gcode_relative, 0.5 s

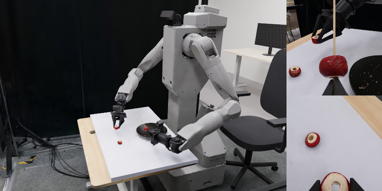R 566 155 68, 37 72 -58, 88 -47 -2, 31. L 419 349 99, 42 -91 0, -91 -42 -1, 1. Camera 872 1497 780, -32 -88 -34, -94 34 0

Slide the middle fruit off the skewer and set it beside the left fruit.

T1 G91 G1 X4.2 Y2.8 Z-28.6 A-0.6 B-0.4 C0.0 S28.9
T2 G91 G1 X0.0 Y0.0 Z0.0 A0.0 B0.0 C0.0 S0.0
